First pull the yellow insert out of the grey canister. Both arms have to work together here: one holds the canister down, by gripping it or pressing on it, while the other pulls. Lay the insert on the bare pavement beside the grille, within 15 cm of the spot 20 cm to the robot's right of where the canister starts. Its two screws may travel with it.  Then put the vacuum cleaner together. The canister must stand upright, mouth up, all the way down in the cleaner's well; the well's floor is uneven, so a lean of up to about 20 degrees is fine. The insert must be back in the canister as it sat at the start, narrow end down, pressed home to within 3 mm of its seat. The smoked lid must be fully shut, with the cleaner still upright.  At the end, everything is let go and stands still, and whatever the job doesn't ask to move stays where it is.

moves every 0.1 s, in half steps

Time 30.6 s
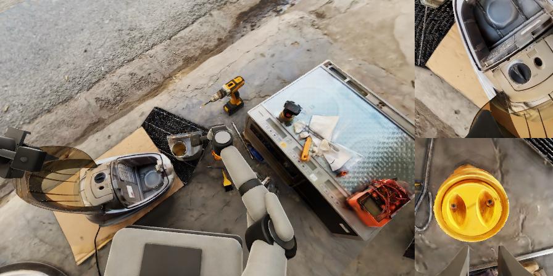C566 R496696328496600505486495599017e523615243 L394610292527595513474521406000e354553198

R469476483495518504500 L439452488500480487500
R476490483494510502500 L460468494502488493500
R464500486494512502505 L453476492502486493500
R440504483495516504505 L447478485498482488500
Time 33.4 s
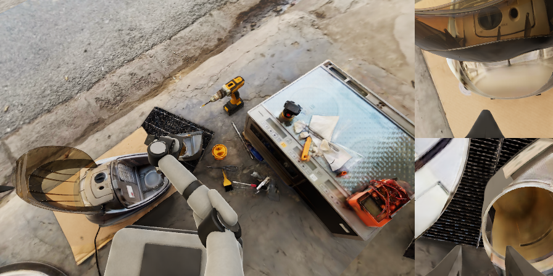C566 R448697321486599504530500595026e496625248 L354625276547583528524519405000e356553182

R503504497 L496520499
R503504497 L496518499
R503504497 L496518499
R503504497 L496518499
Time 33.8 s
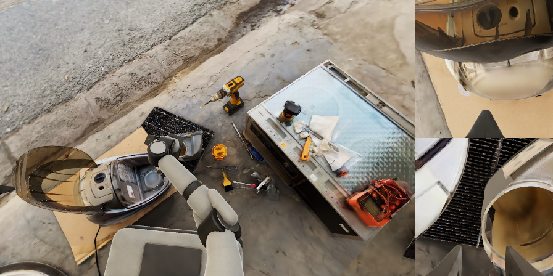C566 R448697321486599504530500595026e496625248 L354627276547583528524519405000e356553182

R504502499 L496518499
L493514498
L493508498
L493506498
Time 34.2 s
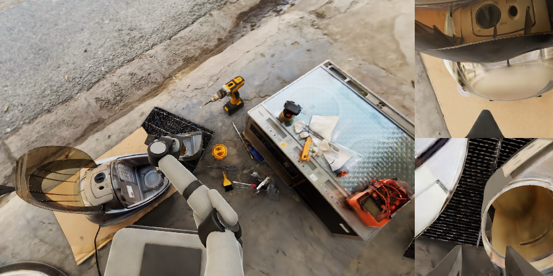C566 R448697321487599504530500595026e496625248 L354629276547583528524519405000e356553183

L494506500
L494506500
L494506500
L493506498
L493506498
L496506499
L496506499
L496506499
L496506499
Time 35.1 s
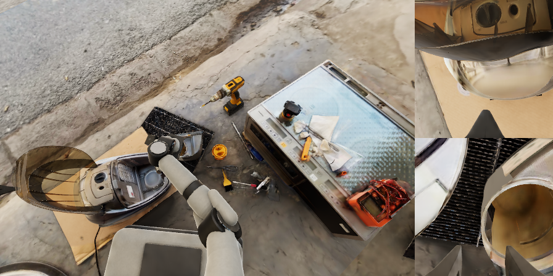C566 R449697321487599504530500595026e496625248 L354629276547584528524519405000e356554183

L496506499
L497504499
hold
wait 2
R501514497
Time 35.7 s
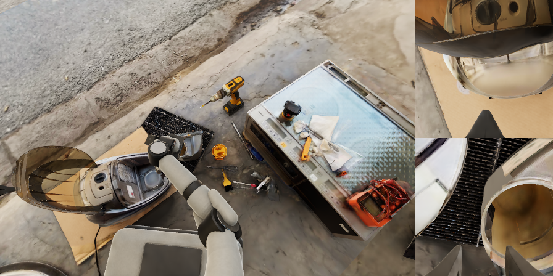C566 R449697321487599504530500595026e496625248 L353629276547584528524519405000e356554183

R503526497
R501532496
R497530497
R492524502
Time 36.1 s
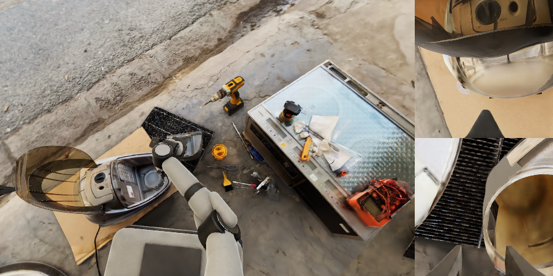C566 R451703320488599503532501595026e496627247 L353629276547584528524519405000e356554183

R489520504
R490520503
R490522501
R490522503499498503494
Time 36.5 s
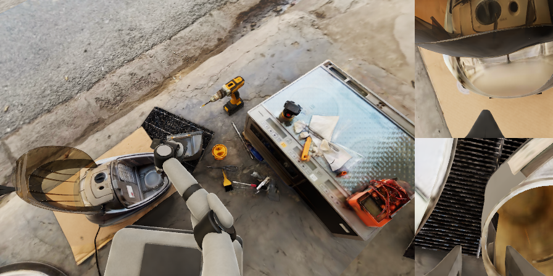C566 R450708320488599503532501595025e493628247 L353629276547584528524519405000e356554183

R488522502499498503494
R489520504503498501490
R488522502503498501493
R492516501501500502483
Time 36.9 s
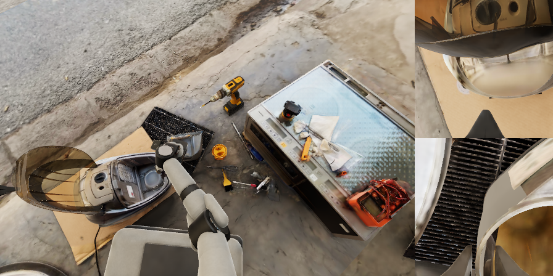C566 R449712321487599503531501595014e490629247 L353629276547584528524519405000e356554183

R494506500500500500486
R498504494498500501492
R498504494498500501495
R501506496498500501495
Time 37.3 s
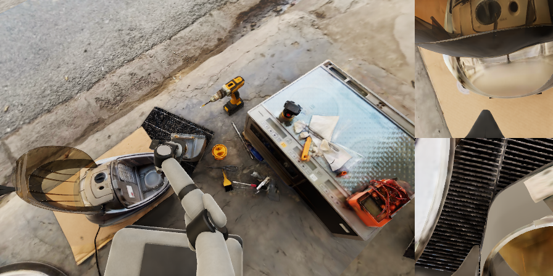C566 R448712321487599504531500595005e489628247 L353629276547584528524519405000e356554183

R503506495498500501495
R501484496
R501464496
R502432499
R499404511
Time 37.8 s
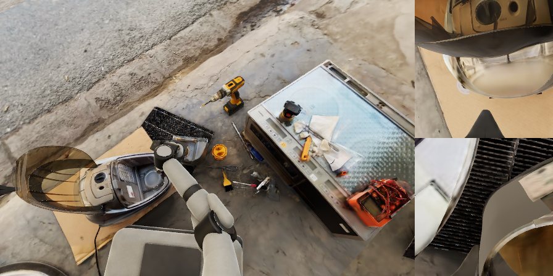C566 R450708318487599500532505594006e494629246 L353629276547584528524519405000e356554183

R494378521508498499495
R493366523508498499495
R498378520506492500495
R501394516506486498495
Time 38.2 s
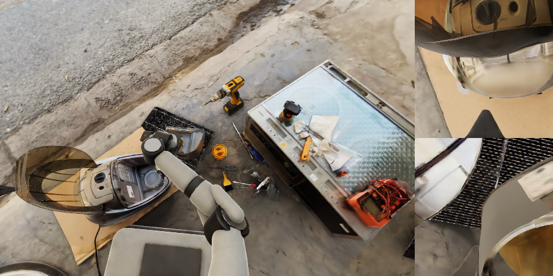C566 R449684319486599501529503596006e501619250 L353629276547584528524519405000e356554183

R499420511504474499495
R499436509504464499495
R496446508504458499495
R497446509504460499495
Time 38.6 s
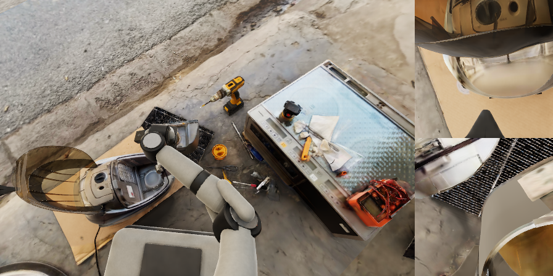C566 R449674319487599497505504600006e506612251 L353629276547584528524519405000e356554183

R497446509504460501495
R494446506504458501495e519448507
R489450504504460501495e513446508
R492454507508462499495
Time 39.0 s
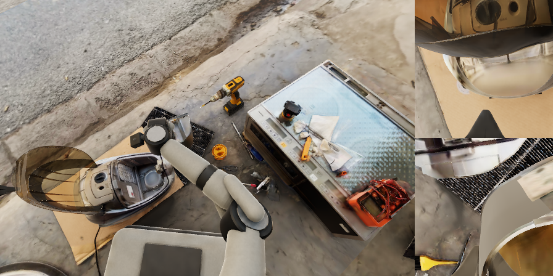C566 R449668317488599492477505597006e510604252 L353629276547584528524519405000e356554183

R488460502506460500495
R482466491503458501495
R481472485503460501495e501462504
R476472485504460501495e499456504
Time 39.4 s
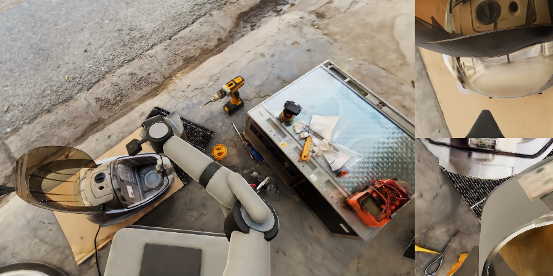C566 R447665313491599488451506587006e512600252 L353629276547584528524519405000e356554183

R473472488506460500495
R473476488507460502495
R472484478504460501495
R473486473502458499495e489472504
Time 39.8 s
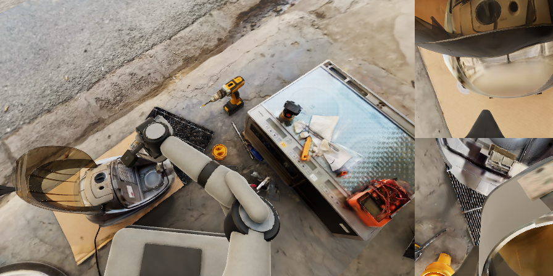C566 R443664309493599488432504573006e512598252 L353629276547584528524519405000e356554183

R471484476502458499495e483464505
R462476481505460503495
R462476481506460504495
R462484474503458503495
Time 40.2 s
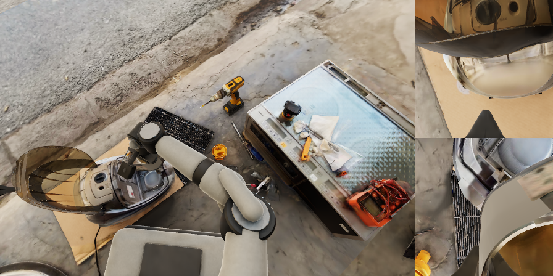C566 R439663303498599486412505548006e509593253 L353629276547584528524519405000e356554183

R466488473503458501495e475474506
R468488472503458501495e471468507
R465480476503460503495
R462478479503460503495
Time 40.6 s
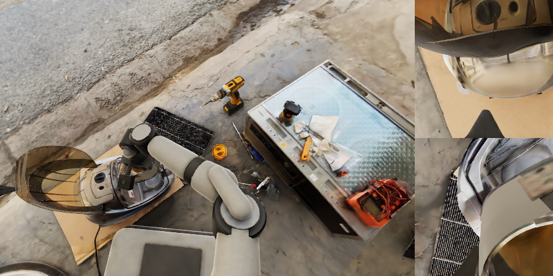C566 R435663297503599485402506521006e505590254 L353629276547584528524519405000e356554183

R462484474503458503495
R464488472501458502495e464478505
R478504484501474502495e468478504
R482510497503488503495
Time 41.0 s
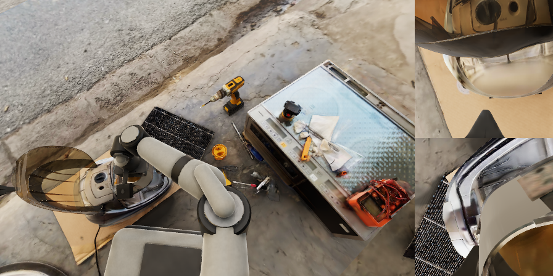C566 R431664292506599486400506499006e499589255 L353629276547584528524519405000e356554183

R486510502503496503495
R487510500
R486510496499496504495
R484506497499494504495e485490500
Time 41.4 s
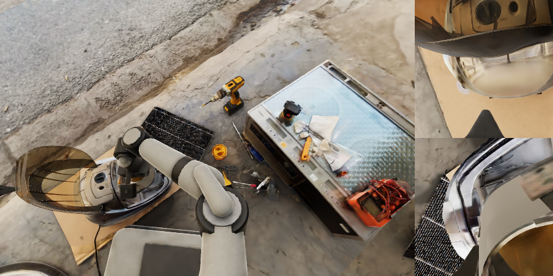C566 R432667293507599487400507499006e499590255 L353629276547584528524519405000e356554183

R484504497499494504495e484486501
R485498499501496504495
R486496502502498506495
R487500500501496504495
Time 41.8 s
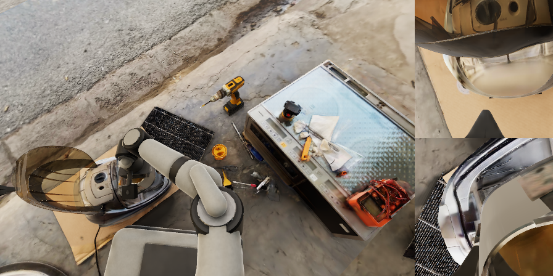C566 R431670292506599486400506498006e497589255 L353629276547584528524519405000e356554183

R487498500
R484494497
R487492498
R487492498
R489492497
R489492497
R489494499
R487492500
R486502502499490504495
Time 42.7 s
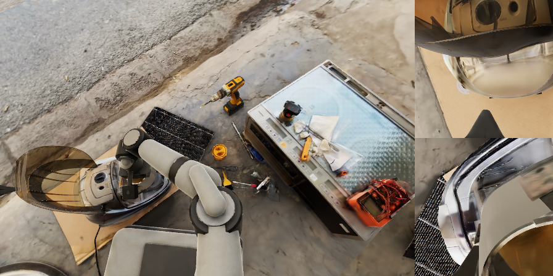C566 R431670292507599487400507497006e496589255 L353629276547584528524519405000e356554183

R482512504499484504495
R477516505499482504495
R473516502499482504495
R473520500498486507495
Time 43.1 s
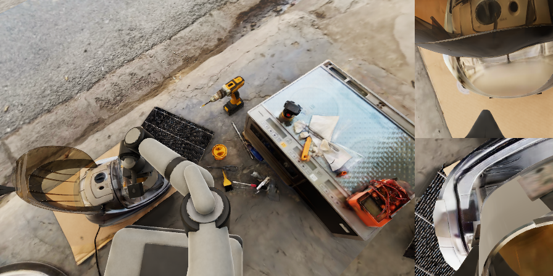C566 R431676294510599487401508486006e491594255 L353629276547584528524519405000e356554183

R477526499498490507495
R482534497498494507495
R482538497500498506495
R484540497
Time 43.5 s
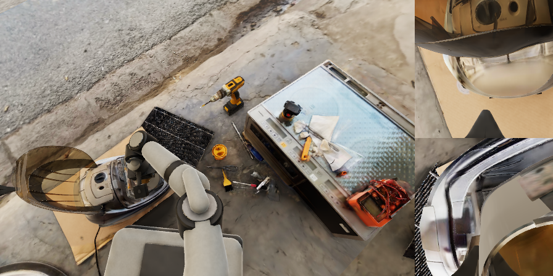C566 R431684295509599488402507483006e488598255 L353629276547584528524519405000e356554183

R484536497
R480516496498496507495
R480510496498496507495
R479510498500498506495
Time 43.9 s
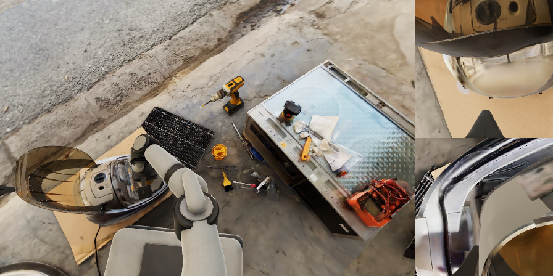C566 R432692295509599487402507483006e485602255 L353629276547584528524519405000e356554183

R482512497
R482504497
R480500498499498504495
R479500498500496506495
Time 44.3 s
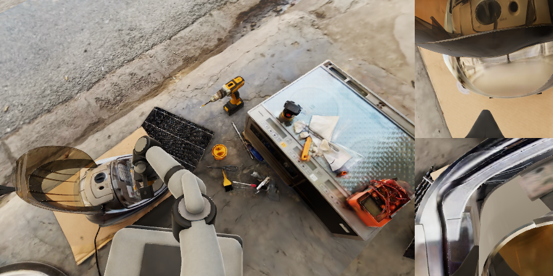C566 R432695295510599488402508483006e484604255 L353629276547584528524519405000e356554183

R480502496498496507495
R482502497497498505495
R482500497
R480500496500498506495e497510499
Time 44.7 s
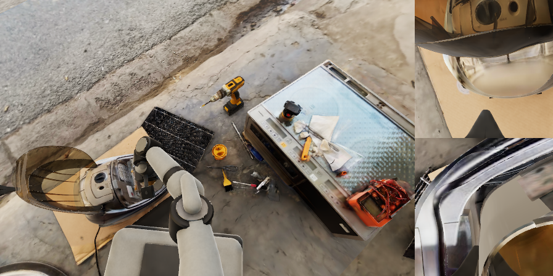C566 R432697295510599487402507483006e482605254 L353629276547584528524519405000e356554183

R482500495500498506495
R484498495
R486496496
R486496496
R486496496
R486496494
R486496494
R486496496
R486496496
R486496496
R484496495
R486496494
R484496495
R486496496
R486496496
R486496494
R486496494
R486496496
R486496496
R486496496
R484494495
R484496495
R486496496
R486496496
R486496496
R486496496
R486496494499498504519
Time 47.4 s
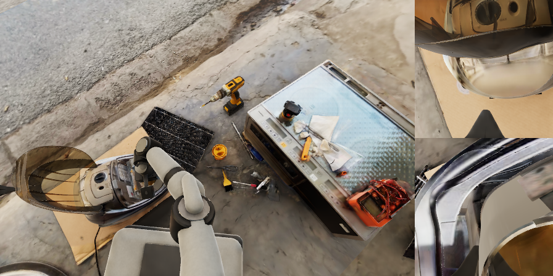C566 R432697295509599488402506483007e483606254 L353629276547584528524519405000e356554183

R484496495499498504519
R489496497499498503515
hold
hold
